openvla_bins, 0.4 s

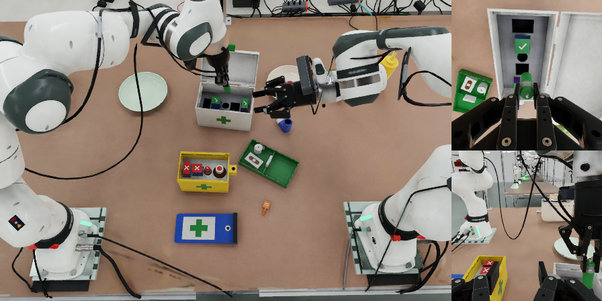R 93 -145 943, -96 16 24, -3 -88 47, 55. L -1 -239 1071, 18 41 89, 9 -91 40, 23. Camera 1070, 0 -44 -90

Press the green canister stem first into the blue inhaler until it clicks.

134 92 147 128 98 144 158 122 128 120 126 164 106 1
